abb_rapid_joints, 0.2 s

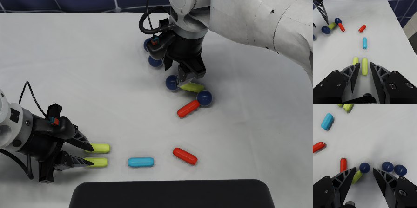R joints -8 -79 -17 -50 19 4 68, 496 -19 55, -10 17 -98, 86 50 0, 45. L joints 60 -20 -32 -107 -22 13 -52, 309 158 51, 0 -61 -79, -100 0 0, 25. Camera 4 3 854, 46 2 -89, 1 -100 -2
T_ROB_R: MoveAbsJ [-7.7,-79.1,-17.1,-50.2,19.4,4.1,67.5], vmax, fine, tool0;
T_ROB_R: g_MoveTo 44.6;
T_ROB_L: MoveAbsJ [60.3,-19.7,-32.4,-106.9,-21.7,13.3,-51.9], vmax, fine, tool0;
T_ROB_L: g_MoveTo 25.4;

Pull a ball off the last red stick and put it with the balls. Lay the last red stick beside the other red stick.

T_ROB_R: MoveAbsJ [-7.1,-78.5,-16.9,-51.1,19.7,4.5,67.8], vmax, fine, tool0;
T_ROB_R: g_MoveTo 44.5;
T_ROB_L: MoveAbsJ [60.0,-18.9,-32.8,-107.6,-22.1,13.5,-52.3], vmax, fine, tool0;
T_ROB_L: g_MoveTo 24.5;
